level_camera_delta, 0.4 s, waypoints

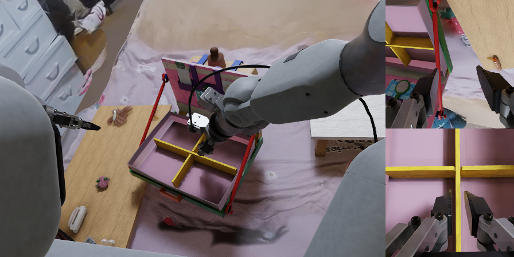R -123 672 506, -44 86 27, 52 0 85, 17. L -429 578 580, 56 78 28, -74 32 59, 43. Camera 860, -16 74 66, 98 22 0

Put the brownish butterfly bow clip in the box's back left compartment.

R537468462500500500501 L487533546500481508498
